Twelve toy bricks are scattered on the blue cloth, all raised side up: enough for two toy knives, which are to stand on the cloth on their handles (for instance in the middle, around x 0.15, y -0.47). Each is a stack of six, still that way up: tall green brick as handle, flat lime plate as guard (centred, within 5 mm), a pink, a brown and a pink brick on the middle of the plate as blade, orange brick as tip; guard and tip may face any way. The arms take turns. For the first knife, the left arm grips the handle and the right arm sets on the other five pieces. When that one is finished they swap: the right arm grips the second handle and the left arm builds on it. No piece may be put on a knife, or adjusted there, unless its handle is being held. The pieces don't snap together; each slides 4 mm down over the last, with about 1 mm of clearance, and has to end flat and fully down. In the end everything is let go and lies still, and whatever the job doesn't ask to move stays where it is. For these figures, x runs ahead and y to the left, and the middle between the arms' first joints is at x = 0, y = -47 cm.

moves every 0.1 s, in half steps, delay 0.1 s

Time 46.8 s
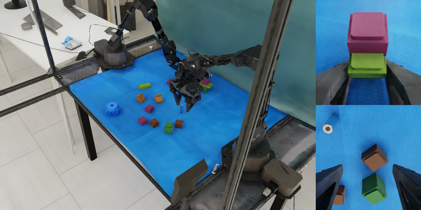C540 R526704484501600497562497421057 L562715542574543448443499418031

R479520471504454501500
R482522475502456502500
R488516486502470502500
R492518491502472500500
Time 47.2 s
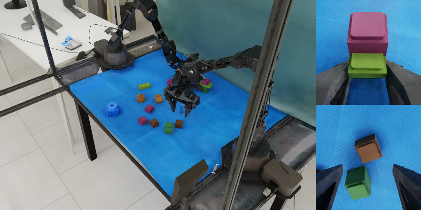C540 R522708478500600498581498441057 L562715542574543448443499418031

R494518491500468500500
R494518491500470500500
R495518493500470500500
R495518497502468502500
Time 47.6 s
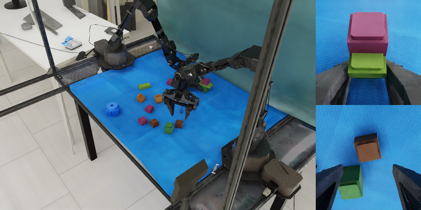C540 R521711476501600498590498456057 L562715542574543448443499418031

R495518497502470502500
R498518498500478500500
R498516498500486500500
R498510498500492500500
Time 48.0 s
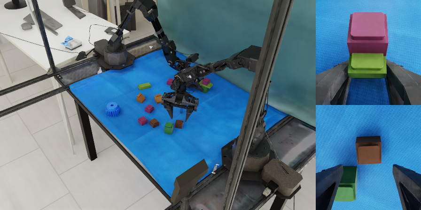C540 R521713475501600498595499468057 L562715542574543448443499418031

R498506500
R498504500
hold
hold
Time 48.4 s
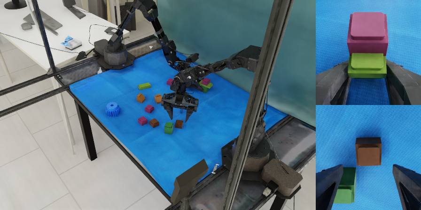C540 R521714474501600498595498470057 L562715542574543448443499418031

hold
hold
hold
hold
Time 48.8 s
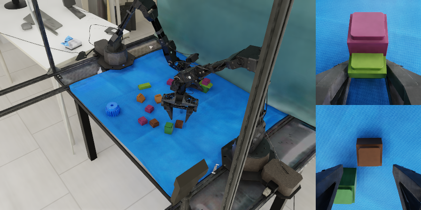C540 R521714475501600498596499471057 L562715542574543448443499418031

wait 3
R504510501
R505522503
R505518503
R505518503
R505518503
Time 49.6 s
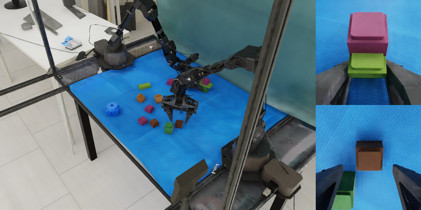C540 R521717474501600498596499472057 L562715542574543448443499418031

R505516503
R505516503
R505516503
R503512504
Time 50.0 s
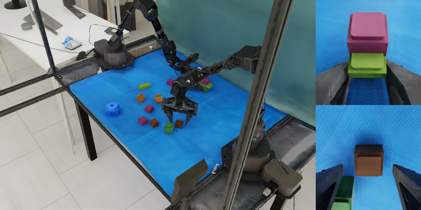C540 R521720474501600498596499472057 L562715542574543448443499418031

R505512503
R505512503
R505508503
R505504503
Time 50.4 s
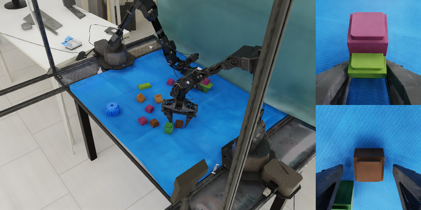C540 R521722474501600498596499472057 L562715542574543448443499418031

R505502503
R505500503
R503500504
hold
hold
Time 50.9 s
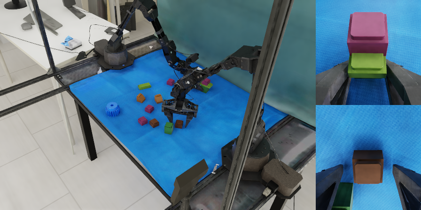C540 R522722475501600498596499471057 L562715542574543448443499418031

hold
hold
R500500500500500500460
R500500500500498500460
R502500500500500500472
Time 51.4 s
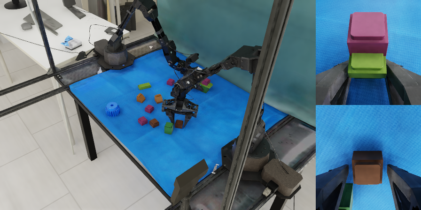C540 R522722475501600498596499471031 L562715542574543448443499418031

R500500500500500500485
R500500500500500500485
R500500498500500500485
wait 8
R500480500500502500490
R502460502500506500490
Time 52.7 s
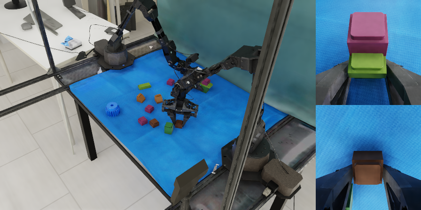C540 R522722475501600498596498471031 L562715542574543448443499418031

R506436511502522502490
R506420525503536504490
R513418544505542503490
R521424557504544501490
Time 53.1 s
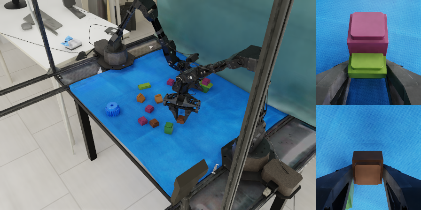C540 R524712477502600497589497455031 L562715542574543448443499418031

R527436565504544501490
R531442570503544504490
R536452573503544504490
R538458575505546503490
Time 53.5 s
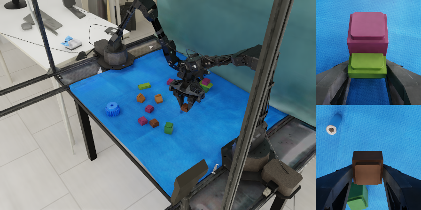C540 R530704489501600497574497433031 L562715542574543448443499418031

R539466577504546501490
R539472577502546502490
R541480577502544502490
R543482578502544502490
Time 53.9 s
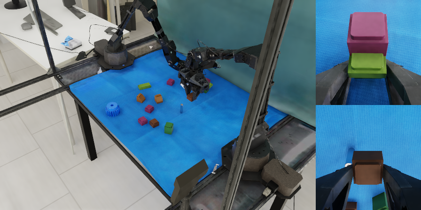C540 R538700502500600498553498415031 L562715542574543448443499418031

R541484578502544500490
R543486578502546500490
R543488578502544500490
R545488578502544500490
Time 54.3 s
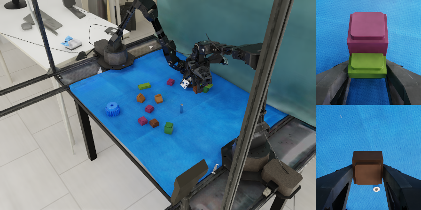C540 R546699515499600498528498404031 L562715542574543448443499418031

R542488572502544502490
R540488571502544502490
R537488567502544502490
R534488563502544500490
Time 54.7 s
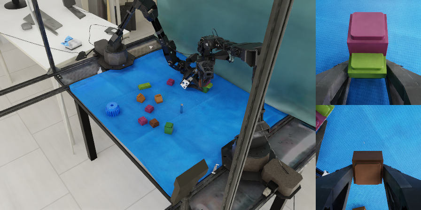C540 R554698527499600498501498400031 L562715542574543448443499418031

R532488560502544500490
R531488556502544500490
R531488554504544499490
R531490552504544499490
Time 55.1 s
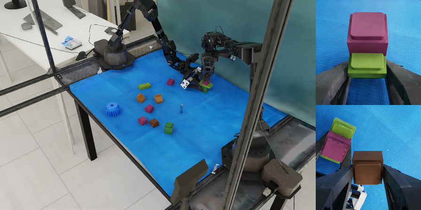C540 R560698536498600498477497403031 L562715542574543448443499418031

R526492547504544499490
R521492543504542499490
R513490530504528499490
R508496525502528500490
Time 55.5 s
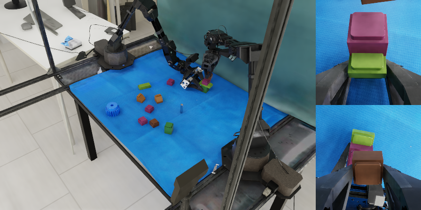C540 R565699543499600499451498413031 L562715542574543448443499418031

R506500523502530502490
R503500522504526501490
R501498516504516501490
R496500513504508499490
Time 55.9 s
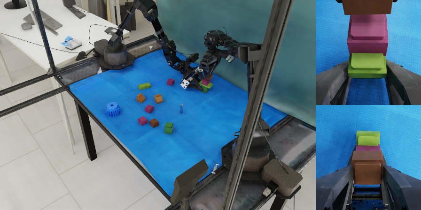C540 R566701545498600499439498421031 L562715542574543448443499418031

R494500511
R493498509
R491498508
R491494508
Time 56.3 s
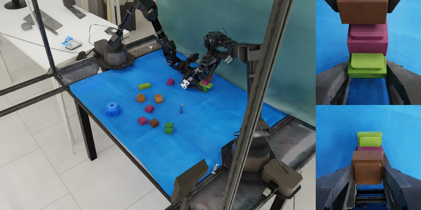C540 R566703545499600499437498422031 L562715542574543448443499418031

R493494505
R495492505
R497492505
R497492505
R497490505
R495490505
R497492505
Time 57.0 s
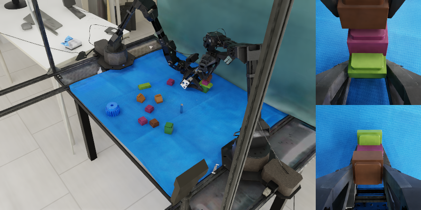C540 R565703546499600500437499422031 L562715542574543448443499418031

R498494502
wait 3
R496500501
R494504499
R494506499
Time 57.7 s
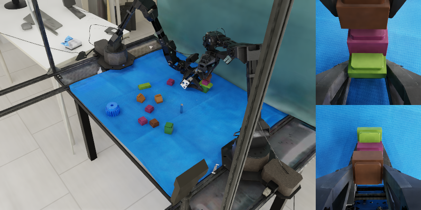C540 R564702546499600500437499422031 L562715542574543448443499418031

R496508499
R500510498
R502512498
R501514496
